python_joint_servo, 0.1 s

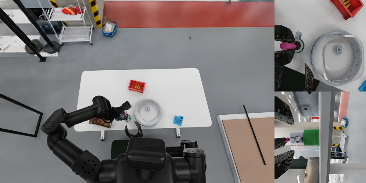R joints -20 -28 96 -96 161 21 62, 304 78 71, 90 42 -12, -42 91 1, 68. L joints -76 57 -84 -126 93 65 20, 350 111 120, 18 -32 -93, -87 -49 0, 14. Camera 69 41 1227, 41 -2 -91, -2 -100 2
right.servo_j([-0.349, -0.495, 1.670, -1.668, 2.810, 0.366, 1.086])
right.gripper.move(0.068)
left.servo_j([-1.323, 0.989, -1.464, -2.200, 1.627, 1.129, 0.341])
left.gripper.move(0.014)

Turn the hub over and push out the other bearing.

left.servo_j([-1.368, 1.004, -1.435, -2.217, 1.706, 1.166, 0.365])
left.gripper.move(0.000)
